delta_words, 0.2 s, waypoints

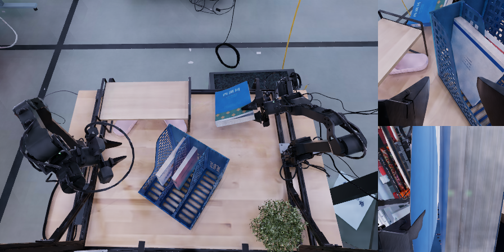R 217 909 486, -92 39 3, 36 86 -35, 44. L -248 718 248, 72 59 37, 44 2 -90, 43. Camera 1041, -3 91 42, 100 3 0

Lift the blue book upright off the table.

R left 9 up 12 near 12 tipaway 1 cw 1 tipright 9 close 44 L right 0 open 1
